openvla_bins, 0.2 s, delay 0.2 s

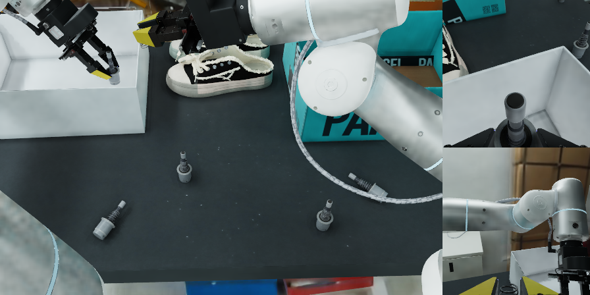R -121 -178 742, -92 6 39, 22 -74 64, 15. L -250 -172 1062, 61 65 45, -32 73 -61, 31. Camera 813, 1 -66 -75

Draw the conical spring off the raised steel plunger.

128 128 128 128 128 128 34 128 139 141 128 128 128 0
